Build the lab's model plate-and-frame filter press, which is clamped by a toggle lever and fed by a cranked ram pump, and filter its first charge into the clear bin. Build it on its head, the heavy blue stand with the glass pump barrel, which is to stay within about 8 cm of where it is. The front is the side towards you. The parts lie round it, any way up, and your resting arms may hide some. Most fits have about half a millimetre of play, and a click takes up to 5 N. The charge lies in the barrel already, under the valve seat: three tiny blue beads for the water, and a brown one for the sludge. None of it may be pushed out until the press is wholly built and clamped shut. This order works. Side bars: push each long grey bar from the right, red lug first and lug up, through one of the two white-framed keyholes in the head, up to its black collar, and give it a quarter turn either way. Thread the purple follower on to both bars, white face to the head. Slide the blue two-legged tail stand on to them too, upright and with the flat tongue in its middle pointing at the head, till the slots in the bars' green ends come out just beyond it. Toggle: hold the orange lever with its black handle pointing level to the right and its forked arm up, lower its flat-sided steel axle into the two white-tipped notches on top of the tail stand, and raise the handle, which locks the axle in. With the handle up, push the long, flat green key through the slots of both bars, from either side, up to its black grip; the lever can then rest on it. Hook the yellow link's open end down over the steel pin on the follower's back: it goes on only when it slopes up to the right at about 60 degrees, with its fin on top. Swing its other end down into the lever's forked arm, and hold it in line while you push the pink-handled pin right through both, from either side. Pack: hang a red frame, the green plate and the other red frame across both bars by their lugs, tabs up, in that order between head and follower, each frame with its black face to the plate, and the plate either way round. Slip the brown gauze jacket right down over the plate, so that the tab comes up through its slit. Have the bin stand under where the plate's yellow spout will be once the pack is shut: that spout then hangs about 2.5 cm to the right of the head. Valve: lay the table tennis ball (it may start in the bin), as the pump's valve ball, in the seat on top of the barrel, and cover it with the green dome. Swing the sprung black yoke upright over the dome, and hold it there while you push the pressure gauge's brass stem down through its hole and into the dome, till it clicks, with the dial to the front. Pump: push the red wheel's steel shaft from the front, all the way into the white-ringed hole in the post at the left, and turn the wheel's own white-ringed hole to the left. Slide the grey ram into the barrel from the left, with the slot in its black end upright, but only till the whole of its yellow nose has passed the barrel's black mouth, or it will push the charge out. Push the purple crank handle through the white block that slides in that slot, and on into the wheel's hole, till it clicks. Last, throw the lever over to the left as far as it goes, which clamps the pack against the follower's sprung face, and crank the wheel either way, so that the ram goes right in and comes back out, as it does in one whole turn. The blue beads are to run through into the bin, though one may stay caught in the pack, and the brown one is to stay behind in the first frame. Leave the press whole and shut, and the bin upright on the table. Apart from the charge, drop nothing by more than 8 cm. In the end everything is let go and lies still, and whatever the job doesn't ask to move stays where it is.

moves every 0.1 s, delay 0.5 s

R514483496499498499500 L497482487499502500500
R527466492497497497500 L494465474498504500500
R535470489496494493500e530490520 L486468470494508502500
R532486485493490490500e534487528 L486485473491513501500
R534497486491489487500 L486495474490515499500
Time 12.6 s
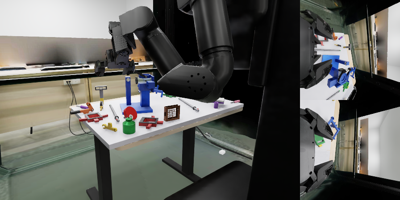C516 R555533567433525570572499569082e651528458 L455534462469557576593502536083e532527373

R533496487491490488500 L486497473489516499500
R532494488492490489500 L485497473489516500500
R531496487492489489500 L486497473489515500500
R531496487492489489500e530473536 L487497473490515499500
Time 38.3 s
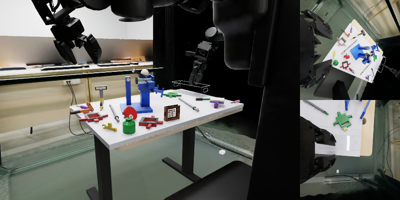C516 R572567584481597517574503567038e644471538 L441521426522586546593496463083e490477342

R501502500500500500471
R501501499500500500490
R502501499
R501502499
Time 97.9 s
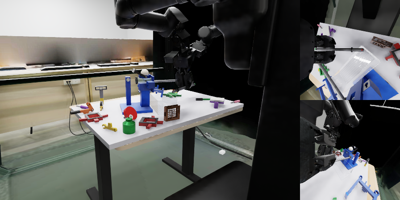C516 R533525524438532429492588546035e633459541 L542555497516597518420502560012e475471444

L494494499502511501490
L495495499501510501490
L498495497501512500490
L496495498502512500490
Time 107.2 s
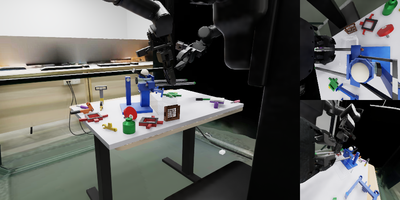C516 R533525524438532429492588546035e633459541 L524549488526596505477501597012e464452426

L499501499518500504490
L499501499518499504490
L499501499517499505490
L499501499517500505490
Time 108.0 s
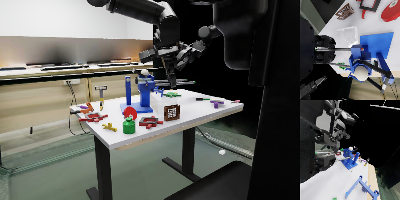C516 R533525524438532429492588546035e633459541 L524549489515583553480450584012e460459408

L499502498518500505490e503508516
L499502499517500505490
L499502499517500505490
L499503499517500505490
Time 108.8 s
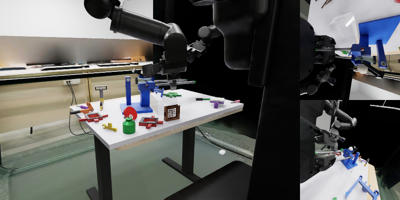C516 R533525524438532429492588546035e633459541 L524548489506548588489413548012e461470409

L499502500518500505490e512526509
L498502500510499503490e508514510
L498503500
L498502500
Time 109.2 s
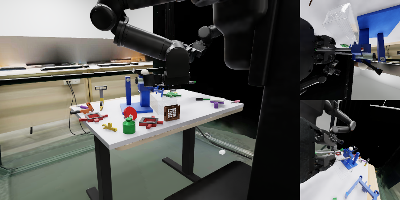C516 R533525524438532429492588546035e633459541 L524548489504525597494403525012e464480413

L498502500
L498502500
L498502500
L499501500
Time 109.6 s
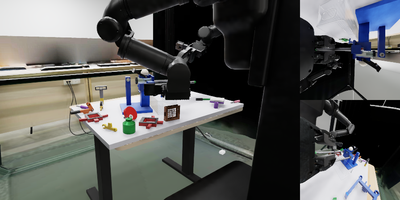C516 R533525524438532429492588546035e633459541 L524548489503506600499400506012e467488416

hold
hold
R512508500505495504500
R523516501509490507500
R528520500510489508500
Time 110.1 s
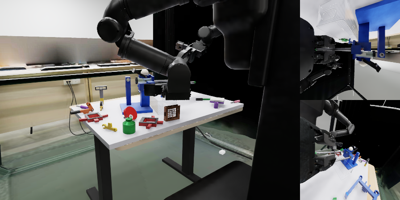C516 R533525524438532429492588546035e633459541 L524548489503506600499400506012e467488416

R529521499511489508500
R529521499511489508500
R528520499510488508500
R529521498510488508500
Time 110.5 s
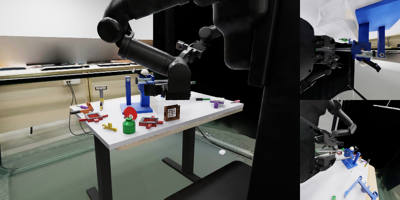C516 R536527524440533427487585550035e635459541 L524548489503506600499400506012e467488416

R529521499510489508500
R529521499510489508500
R529520499511488508500
R529520499511488508500
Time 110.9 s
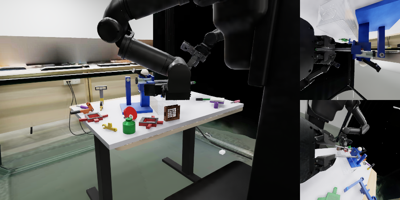C516 R548535525448539424468573560035e640461540 L524548489503506600499400506012e467488416

R529520499510488508500
R529521499510489508500
R529522501511489508500
R529522501511489508500
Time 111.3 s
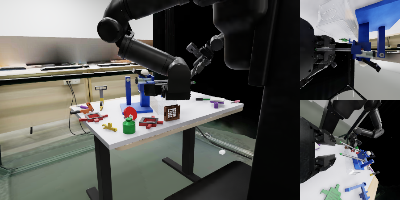C516 R559543526456546423449558563035e646463539 L524548489503506600499400506012e467488416

R529521501511489508500
R529521501511489508500
R529521502511489508500
R517513501506494504500
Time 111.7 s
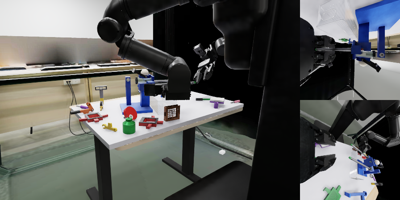C516 R571551526464553424432540561035e651465537 L524548489503506600499400506012e467488416

R515512501505495503500
R516513501507493505500
R518513501507494505500
R512508500503497503500
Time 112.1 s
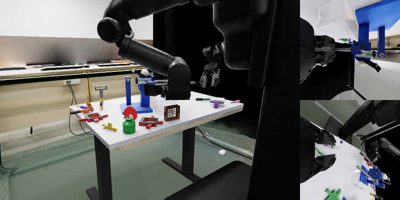C516 R582559527469562428418521553035e655467535 L524548489503506600499400506012e467488416

R509507500502497502500
R509508500504496502500
R509508500504497502500
R508505500502498502500
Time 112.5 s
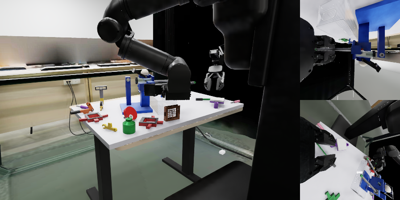C516 R589564528472567431412511546035e657469534 L524548489503506600499400506012e467488416

R507505500502498502500
R507506500503498502500
R507506500502497501500
R506505500502498501500
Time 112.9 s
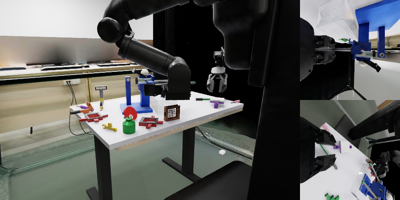C516 R593567528473569433409505542035e658469534 L524548489503506600499400506012e467488416

R504503500
R502501499
hold
hold
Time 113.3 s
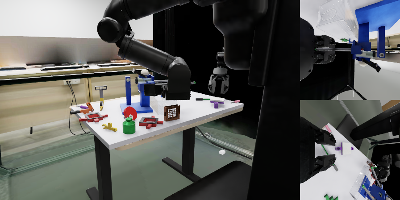C516 R596569528473571435408501538035e659470533 L524548489503506600499400506012e467488416

hold
R498508491499499500500
R496515486
R496516484
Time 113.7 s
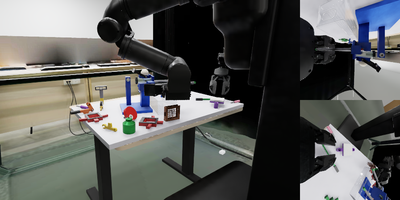C516 R597570529473572436407500538035e659470533 L524548489503506600499400506012e467488416

R498511489
R498509491
R497509492
R498508492
R498506493
R499506494
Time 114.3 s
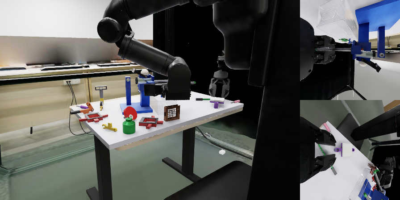C516 R595574524474571435407500537035e657472534 L524548489503506600499400506012e467488416

R498506494
R499504497
R499503497
R499503497
